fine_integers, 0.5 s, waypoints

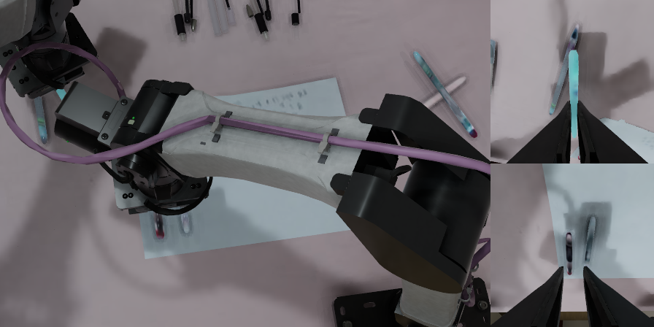R 188 -17 54, -1 -2 -100, 3 -100 2, 27. L 352 103 46, 3 4 -100, 42 -91 -2, 7. Camera -1 2 851, 26 -15 -95, -14 -98 12
18772,-1662,5372,31236,537,-111,2655,35212,10264,4567,-30380,-6706,-529,718

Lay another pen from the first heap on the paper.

21144,-9564,7919,31314,2036,222,2734,32373,6280,7747,-30811,-5448,-525,0
